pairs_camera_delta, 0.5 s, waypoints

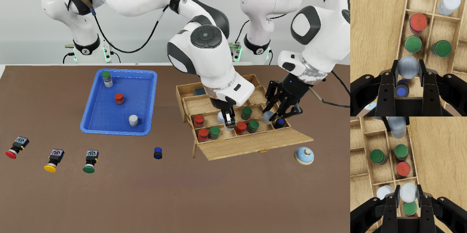R 177 13 856, 33 54 77, 3 81 -58, 33. L 306 -8 873, -33 65 69, -37 -76 53, 33. Camera 873, 1 -58 -81

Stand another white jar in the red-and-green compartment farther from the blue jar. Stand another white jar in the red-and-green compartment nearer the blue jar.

R: position x=-3 y=-2 z=+1 rotation rx=+0.1 ry=-0.1 rz=+0.1 grip=-13 | L: position x=+1 y=-3 z=+1 rotation rx=-0.1 ry=+0.0 rz=-0.1 grip=-13
